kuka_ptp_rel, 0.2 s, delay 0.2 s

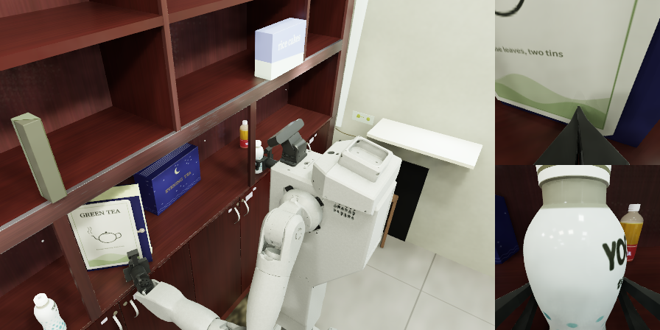R joints 14 -49 -2 97 -48 9 -6, 613 -513 92, 100 -3 1, -3 -100 0, 89. L joints -8 35 7 -94 32 6 27, 619 409 57, 91 -39 -13, -40 -92 -1, 0. Torso joints -205. Base. Camera -426 1002 1292, 49 -67 -56, -81 -59 0

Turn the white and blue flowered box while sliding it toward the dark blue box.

R: PTP_REL {A1 0.00, A2 0.03, A3 0.00, A4 0.00, A5 0.06, A6 -0.06, A7 0.16}
R: GRIP(89.7)
L: PTP_REL {A1 1.78, A2 -0.37, A3 -1.37, A4 0.88, A5 -0.57, A6 0.19, A7 0.03}
